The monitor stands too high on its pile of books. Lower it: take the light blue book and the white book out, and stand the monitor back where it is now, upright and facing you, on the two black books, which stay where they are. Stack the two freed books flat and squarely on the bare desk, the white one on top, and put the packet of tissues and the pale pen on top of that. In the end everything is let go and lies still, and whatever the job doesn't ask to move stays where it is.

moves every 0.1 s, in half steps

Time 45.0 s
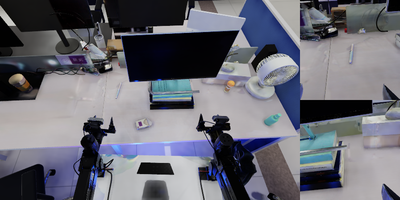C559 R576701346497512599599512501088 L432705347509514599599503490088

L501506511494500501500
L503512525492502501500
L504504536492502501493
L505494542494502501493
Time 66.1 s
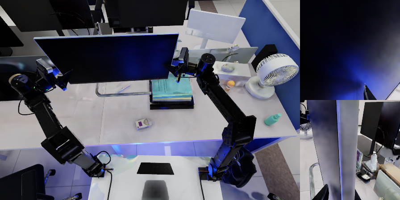C559 R512646388405498530530488595020 L400645381562501579578512438048

R442454496517512514490 L441526492
R443464498519512515490 L441540494499498502490
R445476502519512515490 L441548497
R457476507519512515490 L453544499
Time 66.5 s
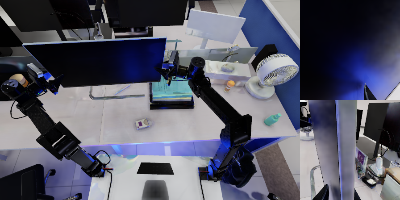C559 R501648385404497529529488595020 L389650378561502579579510439048

R458488508518512516490 L455552495500498503490
R461496508518512516490 L455564495
R465490508518514516490 L461562498
R463492509518512516490 L458570495
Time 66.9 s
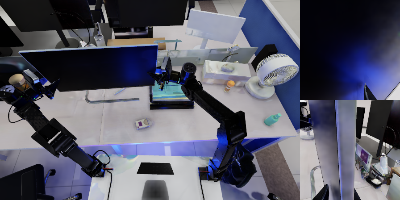C559 R494655384404496529529488595020 L382657377561503579579510439048

R463494509518512516490 L457570494499498502490
R470488509518512516490 L464562494
R477492510518514516490 L471568495
R483496512519514518490 L478568498
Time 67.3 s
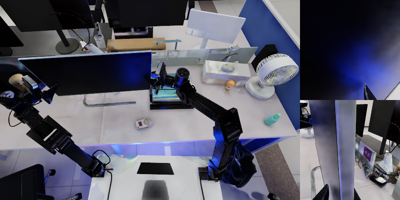C559 R488664383404496528528489595019 L376666376560504580579510440048

R490506515519514518490 L484578500
R495510516519514518490 L490584500
R499504517518514516490 L496576502
R501498518516514518490 L497568500500500500490
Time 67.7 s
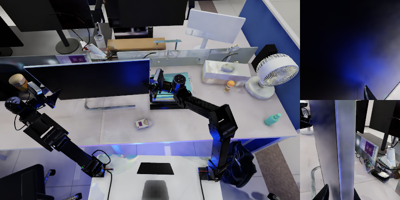C559 R487675383404496528528489595019 L374677376560504580579510440048

R502502520507514513490 L500556500497500495490
R503510522497514510490 L500548500493498489490
R503518522491514508490 L501544498491498485490
R503526522486514505490 L501542498488498483490
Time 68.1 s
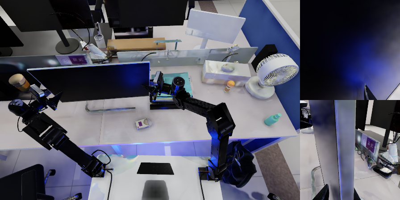C559 R487680384404497528528492596019 L374682376561504579579510439048

R501530521485514503490 L500540500488498480490
R501520521490516503490 L500534500486498482490
R501522521492516504490 L500532500486496482490
R501524521492516501490 L499530502486496479490
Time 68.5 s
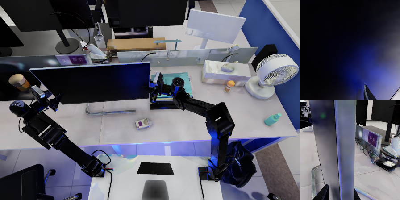C559 R487683383404500528528497596019 L374684376561504579578508439048

R500526523492516501490 L499530502486496479490
R500528523489516501490 L500530503486496479490
R500530523489516501490 L500530503488494480490
R501530521489516501490 L500530503486494479490
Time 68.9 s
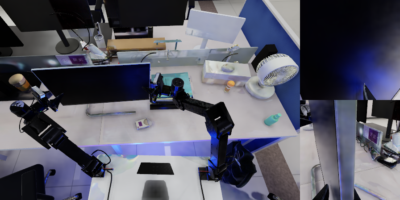C559 R487685384404502528528499596019 L374685376562503579579505438047

R500530520487516500490 L500530503486494479490
R500530520487516500490 L500528503486494479490
R500530520487516500490 L500528503485494480490
R500530520487516500490 L500528503485494480490
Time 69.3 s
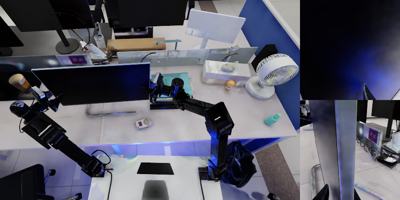C559 R487685384404502528528499596019 L374685375561503579579505438047

R500530520487516500490 L499528502486494482490
R500528520489516501490 L499528502488496480490
R501528518490516500490 L499528504489496481490
R502528517491512498490 L500526503488496483490
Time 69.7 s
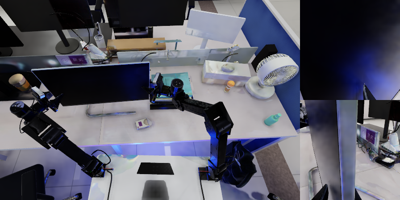C559 R486685385405500531531501595021 L374686375561503579579503439047

R503528512491510495490 L503522502490496484490
R504526511492508497490 L503522502490498484490
R504526508492506497490 L502522501490498484490
R503524505494504495490 L503522500491498485490
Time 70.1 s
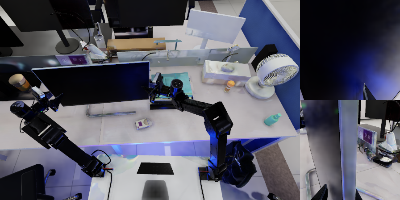C559 R486685386406500534534502594022 L374686376560503580580502440047

R503522505494502495490 L503522500490498487490
R505522504494502495490 L504520498490500487490
R505520504495500496490 L506518499491500488490
R503520502495500496490 L504518498491500488490
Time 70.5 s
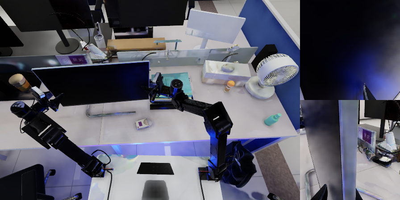C559 R486685386406500534534503594023 L374686376560503580580501440047

R503518502495500496490 L504520498491500488490
R504518501495500496490 L504518498491500488490
R504518501495500496490 L504518498491500488490
R504518501495500496490 L504518498493502489490
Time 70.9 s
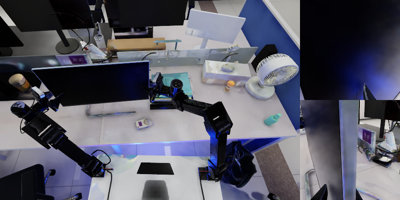C559 R486685386406500534534503594023 L373686376559503580580501441047

R503518500495500496490 L504518498493502489490
R503518500495500496490 L504518498493502489490
R504518501495500496490 L504518498493502489490
R504518501495500496490 L506518499493502489490
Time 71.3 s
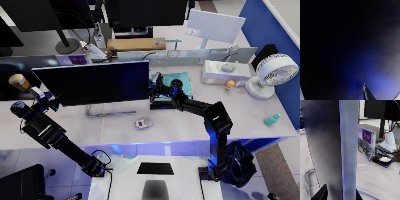C559 R486685386406500534534503594023 L373686376559503580580501441047

R504518501495500496490 L506518499493502489490
R504518501495500496490 L506516499493502489490
R504518501495500496507 L506516499493502489490
R506518499495500496500 L504516498493502489490
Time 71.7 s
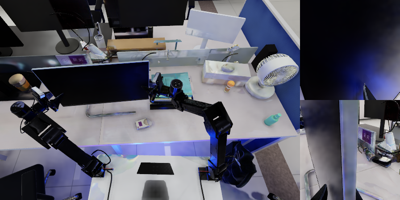C559 R486686386406500535535503593023 L373686376559503581581500441047

R507518501495500496516 L506516499493502489490
R507516495495494496515 L507516498493502489490
R503496490501492498530 L507514498493502492490
R501468486511490506521 L507514498493502492490
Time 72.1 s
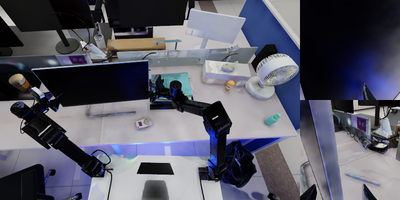C559 R488693388408507539539508592046 L373687376559503581581499441047

R510464480513492505527 L506512499495502493490
R522460479517494508517 L506512499495502493490
R534454476519500508524 L506512499495502493490
R541452476521504506516 L506512499495504493490
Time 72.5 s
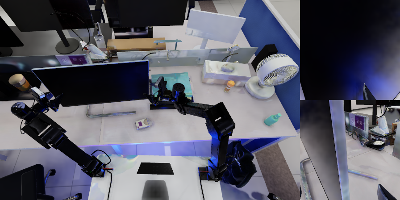C559 R492694385409508541542507591079 L373686376559503581581499441047

R548452474516512502509 L506512499495504493490
R552454472511520496500 L506512499495504493490
R561458477506526492500 L506512499497504495490
R569466483503530492500 L506512499497502495490
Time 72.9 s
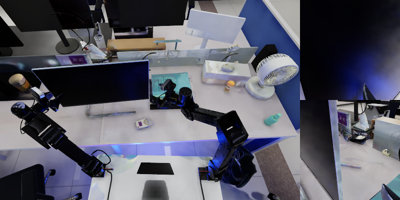C559 R505692381420514558559503581087 L373686376559503581581498441047

R556472493497528490500 L506514499497502495490
R541472499490526490500 L507512501497504495490
R535472504487524490494 L506512499497502495490
R532470507486522492494 L507512501497502495490
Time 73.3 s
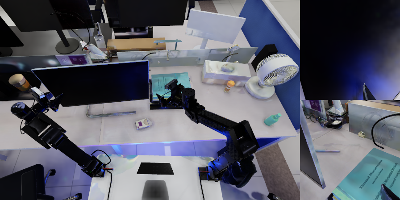C559 R515693382437529572576503565084 L373687376559503581581498441047

R534470512486524492493 L507512501497502495490
R533470513483524492500 L507512501497504495490
R535472514483524492495 L507512501497504495490
R535472514485524493500 L507512501497502495490
